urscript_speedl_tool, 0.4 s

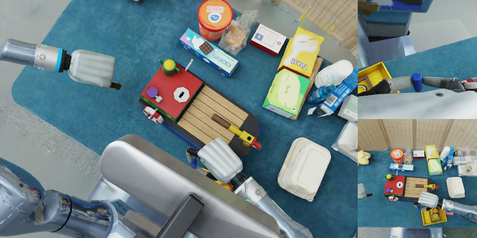R 40 872 22, -66 72 -21, -55 -27 79, 14, tips -13 104 111, -27 121 132, -31 81 85, -49 78 81, -63 79 64. L -206 844 250, -4 98 -17, 96 -1 -27, 35, tips 17 96 122, 36 128 135, 29 80 71, 47 78 67, 63 84 55. Camera 1083, 0 99 17, 100 0 0

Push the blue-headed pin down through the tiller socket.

speedl(in_tool([0.010, 0.015, -0.136, -0.26, 0.56, 0.39]), a=5) # right
rq_move(255) # right
set_thumb([0.000, 0.000, 0.000]) # right
set_index([0.000, 0.000, 0.000]) # right
set_middle([0.000, 0.000, 0.000]) # right
set_ring([0.000, 0.000, 0.000]) # right
set_little([0.000, 0.000, 0.000]) # right
speedl(in_tool([0.000, 0.000, 0.000, 0.00, 0.00, 0.00]), a=5) # left
rq_move(142) # left
set_thumb([0.000, 0.000, 0.000]) # left
set_index([0.000, 0.000, 0.000]) # left
set_middle([0.000, 0.000, 0.000]) # left
set_ring([0.000, 0.000, 0.000]) # left
set_little([0.000, 0.000, 0.000]) # left
